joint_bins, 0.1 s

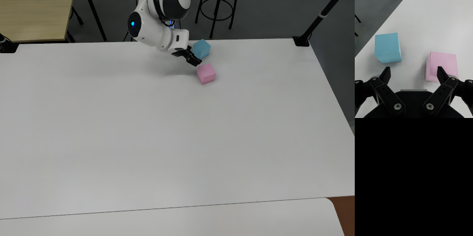R joints 35 -1 -29 -135 43 109 -138, 400 200 91, -32 63 -71, 87 49 4, 89. Camera 1020 117 753, -42 2 -91, -3 100 3

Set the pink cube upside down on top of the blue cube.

127 135 128 136 132 127 129 255
